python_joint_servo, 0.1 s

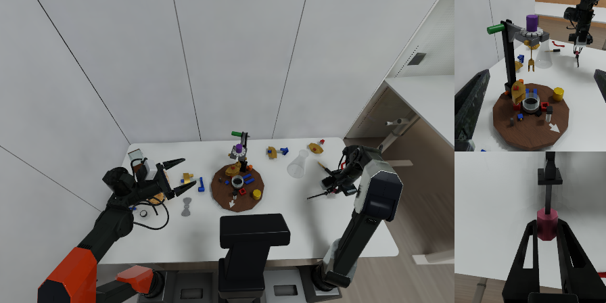R joints -21 115 -90 64 2 -124, 304 -446 43, 0 1 -100, 98 22 0, 16. L joints -12 71 -51 -18 -51 3, 257 149 314, 45 -89 -3, -89 -45 1, 91. Camera -75 21 831, 62 0 -79, -3 -100 -2
right.servo_j([-0.366, 2.003, -1.574, 1.116, 0.028, -2.160])
right.gripper.move(0.016)
left.servo_j([-0.210, 1.245, -0.897, -0.312, -0.889, 0.060])
left.gripper.move(0.091)

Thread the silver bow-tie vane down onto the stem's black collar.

right.servo_j([-0.339, 1.916, -1.466, 1.067, 0.103, -2.087])
right.gripper.move(0.000)
left.servo_j([-0.222, 1.223, -0.892, -0.234, -0.841, 0.020])
